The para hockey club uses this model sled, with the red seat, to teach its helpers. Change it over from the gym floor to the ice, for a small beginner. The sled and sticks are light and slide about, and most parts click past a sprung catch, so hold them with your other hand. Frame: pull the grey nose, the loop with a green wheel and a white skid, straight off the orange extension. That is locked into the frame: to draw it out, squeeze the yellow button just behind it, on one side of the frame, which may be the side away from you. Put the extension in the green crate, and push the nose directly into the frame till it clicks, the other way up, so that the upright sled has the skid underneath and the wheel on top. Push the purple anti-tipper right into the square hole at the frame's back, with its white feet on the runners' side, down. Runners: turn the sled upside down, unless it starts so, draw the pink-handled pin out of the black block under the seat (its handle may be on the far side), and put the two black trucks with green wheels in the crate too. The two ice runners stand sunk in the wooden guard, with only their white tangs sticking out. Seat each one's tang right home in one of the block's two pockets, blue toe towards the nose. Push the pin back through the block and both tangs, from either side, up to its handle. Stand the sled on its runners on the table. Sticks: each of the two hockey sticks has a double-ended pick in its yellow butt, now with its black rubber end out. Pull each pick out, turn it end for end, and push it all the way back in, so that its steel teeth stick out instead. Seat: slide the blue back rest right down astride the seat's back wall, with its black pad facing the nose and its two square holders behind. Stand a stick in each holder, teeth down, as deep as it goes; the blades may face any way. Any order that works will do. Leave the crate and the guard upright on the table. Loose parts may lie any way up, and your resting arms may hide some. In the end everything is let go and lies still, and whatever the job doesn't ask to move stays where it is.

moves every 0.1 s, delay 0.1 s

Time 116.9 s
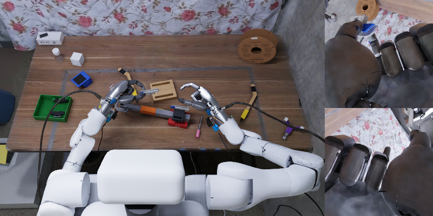C560 R516758414403520514486502401046e609718317 L478760418588546507493499600009e402759292

R468505516510503494500 L503504508505500509493
R480503512507502496500 L503502505503501506493
R483503509504501498500 L502502505503501506493
R485505509502502498500 L502504506503501507493
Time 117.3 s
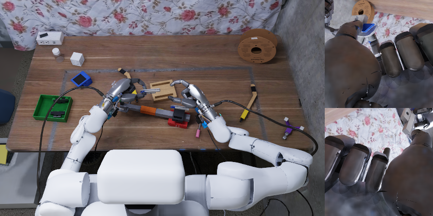C560 R506760418405524519484513402048e604724321 L479761421583555510493492599009e401759296

R484503507502501499500 L502503505503501506493
R488502506e492511502 L501502504502500505493
R491502506502501499500e494510501 L501502504501500504493
R493503505 L501501503501500503493
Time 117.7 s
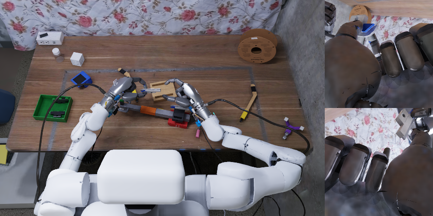C560 R500761420405524520483516403048e602727323 L479763423578561511494489599009e400758298

R494503504 L501501502502501502493
R497502503
R500501502 L501503503502500504493
R501501502 L501504506503500507493
